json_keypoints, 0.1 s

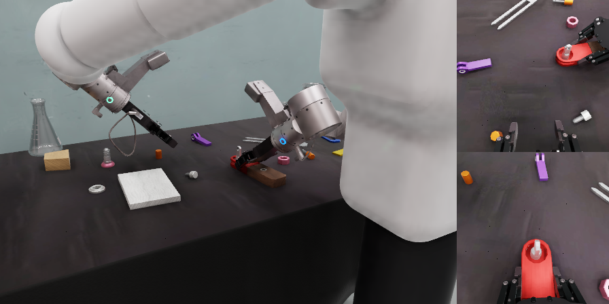R 449 -1 18, 76 12 -64, 15 -99 -1, 42. L 554 158 70, 0 -71 -71, -100 1 0, 54. Camera -321 454 366, 83 -44 -34, -46 -89 0
{"right": {"points": [358.0, -15.5, 94.6, 444.7, 29.9, 18.5, 453.8, -31.4, 17.6]}, "left": {"points": [554.2, 242.6, 155.0, 517.2, 157.8, 70.1, 590.8, 157.4, 70.4]}}

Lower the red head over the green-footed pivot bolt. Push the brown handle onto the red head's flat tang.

{"right": {"points": [358.6, -39.5, 93.7, 446.7, -10.1, 17.1, 450.9, -29.6, 17.0]}, "left": {"points": [554.2, 242.6, 154.9, 516.3, 157.8, 70.1, 591.6, 157.3, 70.3]}}
